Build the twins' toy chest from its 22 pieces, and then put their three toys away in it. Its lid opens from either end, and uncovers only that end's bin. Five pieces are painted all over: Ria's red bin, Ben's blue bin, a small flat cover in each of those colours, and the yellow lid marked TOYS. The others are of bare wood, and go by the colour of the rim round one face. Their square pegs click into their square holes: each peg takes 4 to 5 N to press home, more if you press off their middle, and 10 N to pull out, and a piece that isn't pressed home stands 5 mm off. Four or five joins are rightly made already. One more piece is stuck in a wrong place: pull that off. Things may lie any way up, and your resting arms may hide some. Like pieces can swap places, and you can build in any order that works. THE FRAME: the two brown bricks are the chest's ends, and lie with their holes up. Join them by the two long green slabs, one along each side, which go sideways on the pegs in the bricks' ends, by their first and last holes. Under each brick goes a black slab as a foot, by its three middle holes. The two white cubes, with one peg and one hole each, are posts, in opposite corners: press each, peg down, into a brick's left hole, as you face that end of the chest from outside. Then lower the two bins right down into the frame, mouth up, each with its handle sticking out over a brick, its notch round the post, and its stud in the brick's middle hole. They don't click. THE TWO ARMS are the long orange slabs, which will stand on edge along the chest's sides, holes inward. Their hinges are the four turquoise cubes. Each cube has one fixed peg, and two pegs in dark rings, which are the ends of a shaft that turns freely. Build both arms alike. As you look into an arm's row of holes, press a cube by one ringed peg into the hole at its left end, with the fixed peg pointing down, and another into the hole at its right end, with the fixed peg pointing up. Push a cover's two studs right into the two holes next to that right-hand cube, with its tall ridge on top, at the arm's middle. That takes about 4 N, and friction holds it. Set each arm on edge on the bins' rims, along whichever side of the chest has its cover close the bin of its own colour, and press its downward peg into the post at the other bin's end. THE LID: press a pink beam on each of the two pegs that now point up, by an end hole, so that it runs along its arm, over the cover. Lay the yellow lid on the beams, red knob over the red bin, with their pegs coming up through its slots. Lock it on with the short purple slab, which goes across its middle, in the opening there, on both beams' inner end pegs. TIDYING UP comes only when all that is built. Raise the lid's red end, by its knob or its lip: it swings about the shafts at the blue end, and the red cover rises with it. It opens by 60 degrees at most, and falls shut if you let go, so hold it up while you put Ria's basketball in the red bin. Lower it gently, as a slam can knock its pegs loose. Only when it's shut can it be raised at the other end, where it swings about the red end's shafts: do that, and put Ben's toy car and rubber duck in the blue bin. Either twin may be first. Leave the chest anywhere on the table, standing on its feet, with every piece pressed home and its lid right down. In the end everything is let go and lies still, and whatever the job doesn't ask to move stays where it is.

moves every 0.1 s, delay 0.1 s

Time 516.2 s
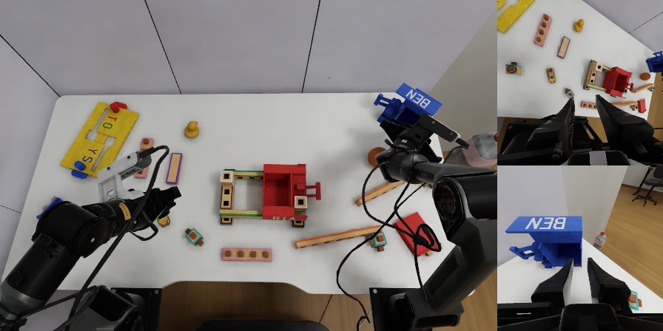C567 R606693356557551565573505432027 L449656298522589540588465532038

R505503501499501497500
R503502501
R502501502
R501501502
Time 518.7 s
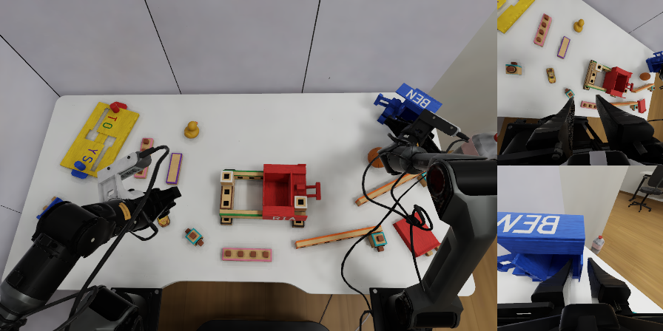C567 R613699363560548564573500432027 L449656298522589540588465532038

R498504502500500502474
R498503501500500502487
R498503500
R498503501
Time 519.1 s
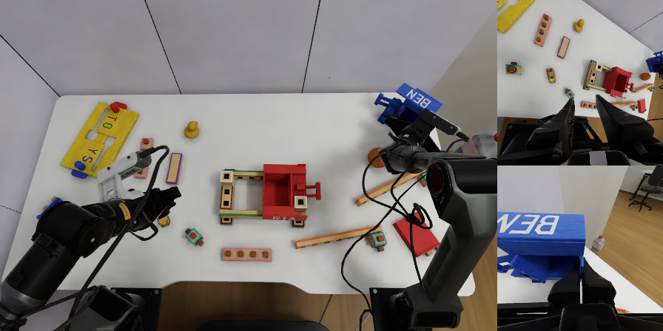C567 R613699364560548564573501431003 L449656298522589540588465532038

R498503501
R498503500
R498503500
R498503501
R498503501
R498503501
R498503500
R498503500
R498503501
R498503500
R498503500
R498503500
R498503500
R498503500
R498503500
R498503500
R498502500
R499502500
R499502500
R499502500
R498502500
R498502500
R498502500
R499502500
R499502500
R499502500
R500489499500500503498
R500475499500500505498
R499475498502500512498
R500477499505502518498
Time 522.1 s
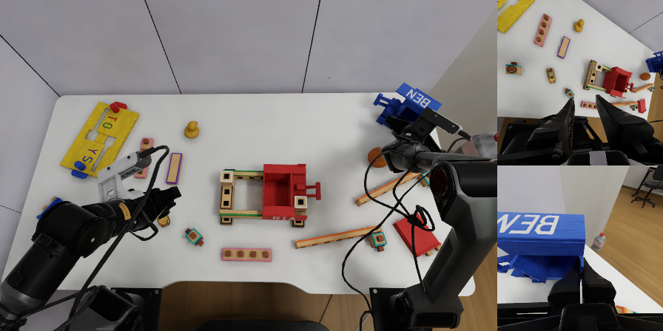C567 R612698363556553563573503432003 L449656298522589540588465532038

R500477501508503521498
R497479502509503522498
R490478505510502522498
R485478507511502522498
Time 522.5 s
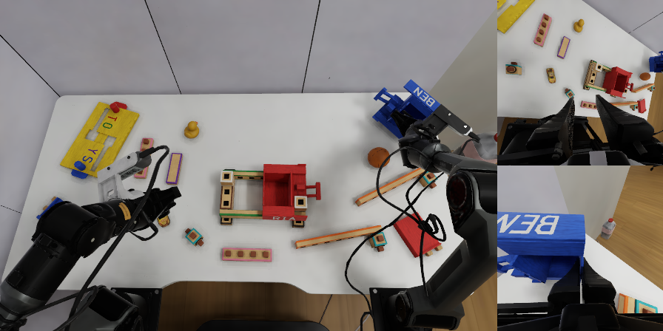C567 R609697362542565564570522432003 L449656298522589540588465532038

R480478509511502522498
R478478510510501523498
R474477510509500523498
R471477511509500523498
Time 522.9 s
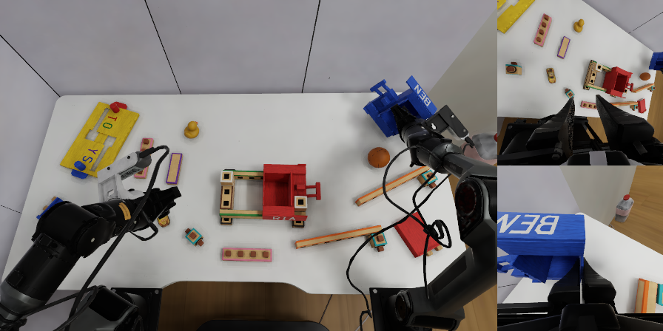C567 R600696363524570567561543433003 L449656298522589540588465532038

R467477510508500522498
R464478510507500523498
R462479508505499522498
R458479507504498523498
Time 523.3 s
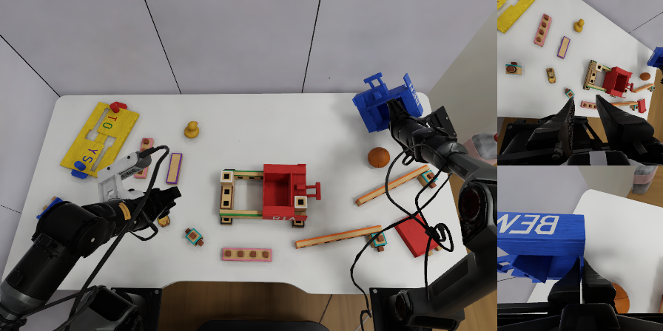C567 R588694364505573568547559434003 L449656298522589540588465532038

R456480505502499524498
R455481504500500524498
R455482501498501523498
R456483499496500522498
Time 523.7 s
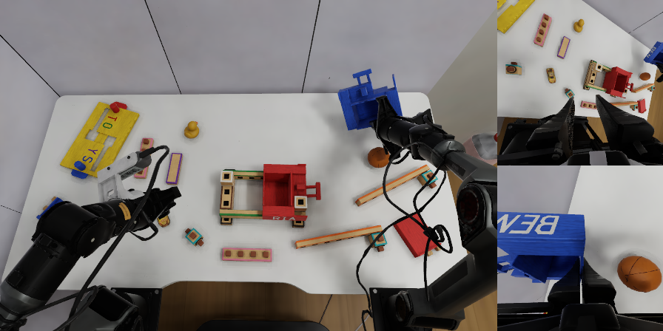C567 R573692364485574565529567431003 L449656298522589540588465532038

R457485496494500521498
R458487494492501520498
R461490492490502519498
R463492490488502518498
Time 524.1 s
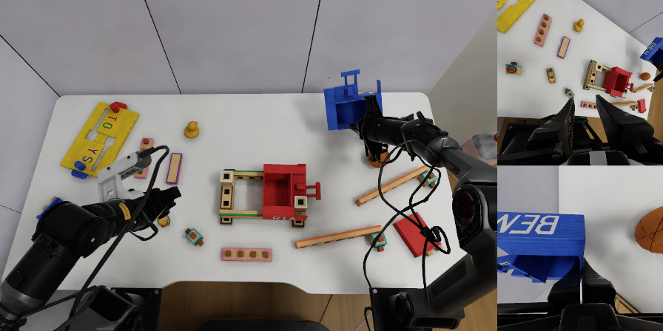C567 R559691361468575557513563424003 L449656298522589540588465532038

R467494488486504516498
R469494487485505515498
R474495487484506513498
R477495487483507511498
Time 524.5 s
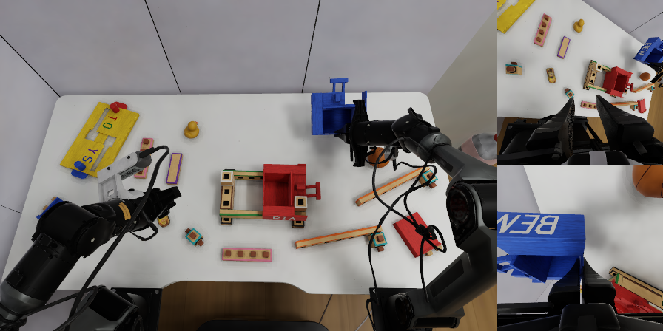C567 R548691355456578544499548412003 L449656298522589540588465532038

R482495487482508509498
R485496487482509508498
R489496487482510506498
R492497487482511504498
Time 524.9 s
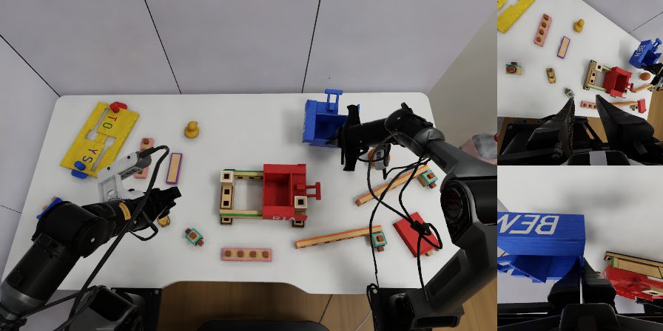C567 R543692349451583529486525404003 L449656298522589540588465532038

R496496490484512502498
R499497491485512501498
R500499496491508501498
R499501500496505501498
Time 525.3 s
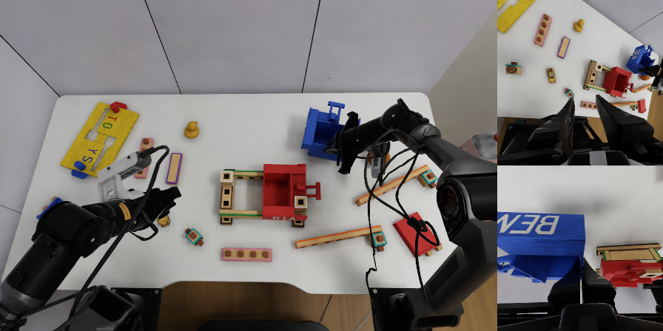C567 R542694345453587517474505404003 L449656298522589540588465532038

R499502503
R499501504
R499501505
R499502505503502500498
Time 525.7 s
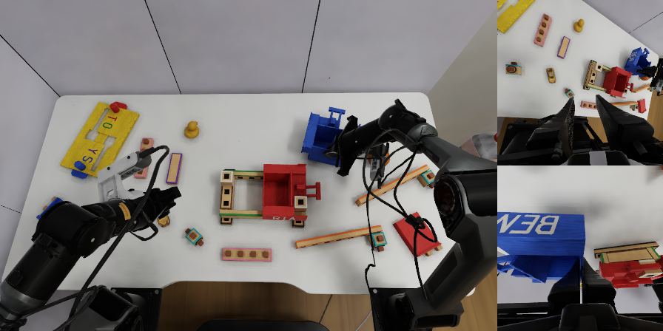C567 R542696344453587513472500404003 L449656298522589540588465532038

R499502505
R499499505
R499496505503501500498
R499496505503501500498
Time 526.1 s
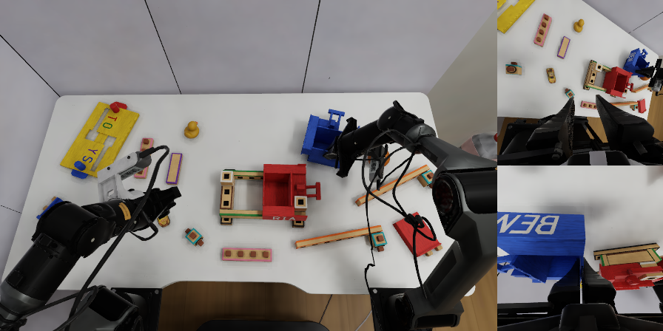C567 R542698343453587513472499404003 L449656298522589540588465532038

R499496505503501500498
R499496505503501500498
R499496505503501500498
R499496505503501500498
R499496505503501500498
R499496505503501500498
R499496505503501500498
R499496504
R499497503
R500497502
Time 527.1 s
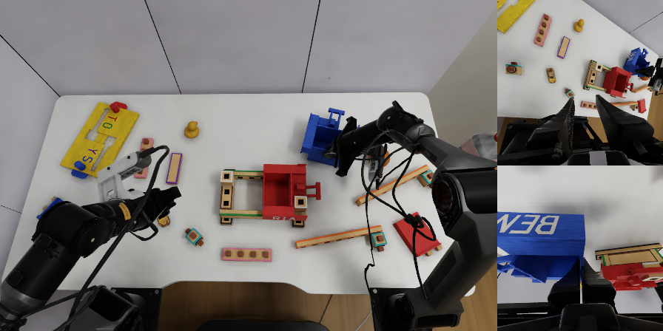C567 R541698344453587514471500404003 L449656298522589540588465532038

R500497501
R500497501
R500497501
R500497501
R500497501
R500497501
R500497501
R500497501
R500497501
R500497501
R500497500
R500498500
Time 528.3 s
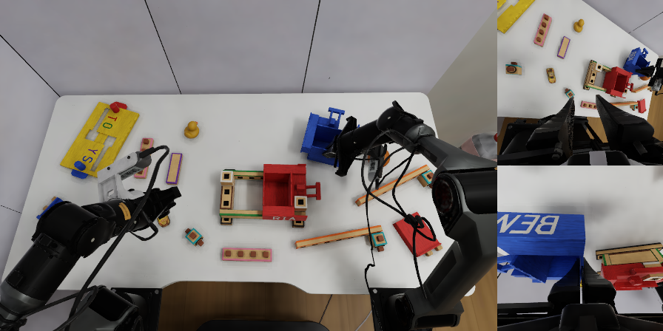C567 R541697345453587515471501404003 L449656298522589540588465532038

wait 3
R500502500
R499505501
R499507501501500499498
R499509501
